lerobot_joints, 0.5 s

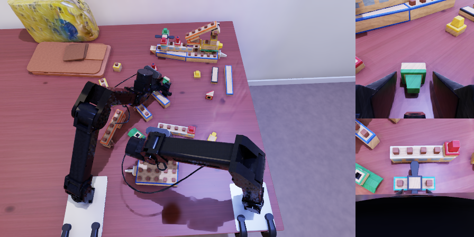R joints 73 108 82 -61 30 82, 181 18 79, 49 -10 -86, -16 -99 1, 40. L joints -24 134 78 24 12 6, 532 43 19, 70 -51 -50, -59 -81 0, 49. Camera -110 -43 851, 47 2 -88, 4 -100 0
{"right_j1.pos": 73.4, "right_j2.pos": 108.4, "right_j3.pos": 82.1, "right_j4.pos": -60.7, "right_j5.pos": 29.9, "right_j6.pos": 82.3, "right_grip.pos": 45, "left_j1.pos": -24.0, "left_j2.pos": 133.7, "left_j3.pos": 78.2, "left_j4.pos": 24.4, "left_j5.pos": 12.0, "left_j6.pos": 5.6, "left_grip.pos": 56}

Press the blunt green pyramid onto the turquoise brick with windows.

{"right_j1.pos": 73.4, "right_j2.pos": 108.4, "right_j3.pos": 82.1, "right_j4.pos": -60.7, "right_j5.pos": 29.9, "right_j6.pos": 82.3, "right_grip.pos": 45, "left_j1.pos": -23.8, "left_j2.pos": 134.1, "left_j3.pos": 79.0, "left_j4.pos": 24.0, "left_j5.pos": 12.6, "left_j6.pos": 5.7, "left_grip.pos": 0}
